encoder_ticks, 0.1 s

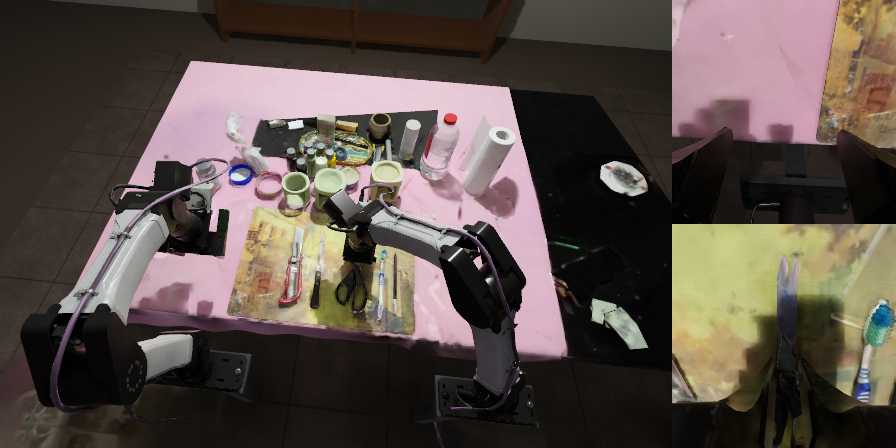R joints 47 121 86 -44 16 51, 298 -17 22, 33 -4 -94, -9 -100 2, 18. L joints 7 71 54 -55 1 5, 228 341 125, 32 3 -95, 4 -100 -2, 86. Camera -101 20 845, 52 3 -85, 10 -99 2
2586,3419,3024,1551,2227,2625,18,2126,2854,2665,1427,2054,2106,86

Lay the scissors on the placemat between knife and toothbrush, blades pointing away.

2586,3419,3024,1551,2227,2625,0,2166,2835,2667,1412,2088,2160,87
